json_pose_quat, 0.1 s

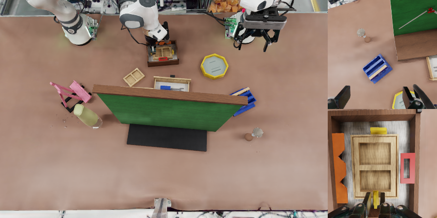R 147 -49 56, 0 1 -100, 100 10 0, 17. L 389 366 389, 36 7 -93, -22 -96 -16, 85. Camera 870 30 1042, -34 -1 -94, 0 100 -2
{"right": {"position": [0.147, -0.049, 0.056], "rotation": [0.000, -0.672, -0.741, -0.003], "gripper": 0.017}, "left": {"position": [0.389, 0.366, 0.389], "rotation": [0.059, -0.974, 0.123, -0.178], "gripper": 0.085}}

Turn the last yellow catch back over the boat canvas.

{"right": {"position": [0.145, -0.042, 0.096], "rotation": [-0.001, -0.622, -0.783, 0.001]}, "left": {"rotation": [0.059, -0.975, 0.123, -0.178]}}
